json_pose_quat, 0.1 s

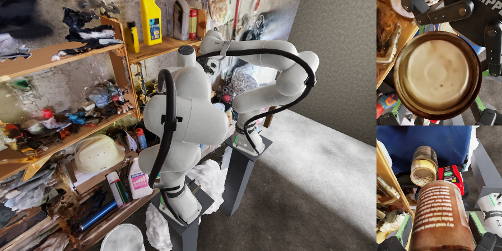R 306 -116 357, 9 42 -90, -100 1 -9, 86. L 286 -58 367, 32 -30 -90, -80 -60 -8, 86. Camera -425 614 976, 54 -52 -66, -69 -72 0
{"right": {"position": [0.306, -0.116, 0.357], "rotation": [0.184, -0.694, 0.686, 0.121], "gripper": 0.086}, "left": {"position": [0.286, -0.058, 0.367], "rotation": [0.065, 0.867, -0.444, 0.216], "gripper": 0.086}}

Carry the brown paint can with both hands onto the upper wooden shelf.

{"right": {"position": [0.299, -0.110, 0.417], "rotation": [0.173, -0.657, 0.724, 0.119]}, "left": {"position": [0.289, -0.066, 0.423], "rotation": [0.091, 0.838, -0.498, 0.204]}}
